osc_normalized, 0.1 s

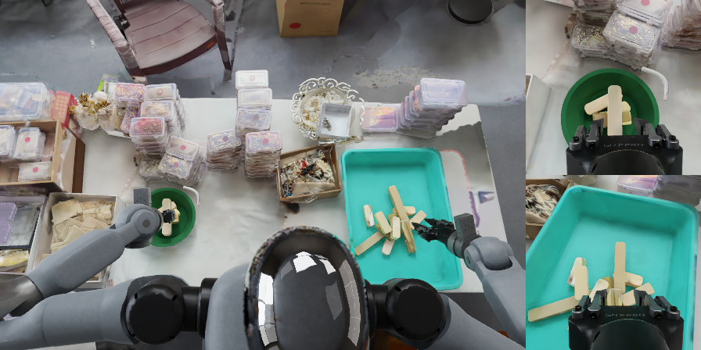R 272 -468 144, 51 15 -85, 28 -96 0, 43. L 293 351 142, 33 2 -94, 9 -100 1, 48. Camera -19 49 1329, 35 -1 -94, 0 -100 1

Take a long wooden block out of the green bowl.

[-0.068, -0.003, -0.063, 0.002, -0.004, -0.001, 0.18, 0.026, -0.001, -0.056, -0.006, 0.009, -0.009, 0.07]
